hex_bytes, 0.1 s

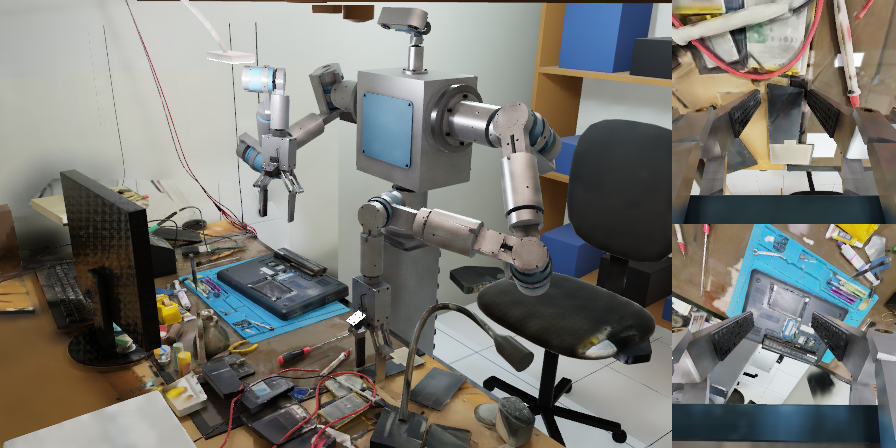R -155 540 1531, -5 100 -8, -88 -1 47, 75. L 74 758 1148, 1 100 -1, -55 1 84, 62. Camera 773, 0 34 94, 100 0 0

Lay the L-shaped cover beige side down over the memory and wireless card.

8008008008008008002F17F57F1800800800800539
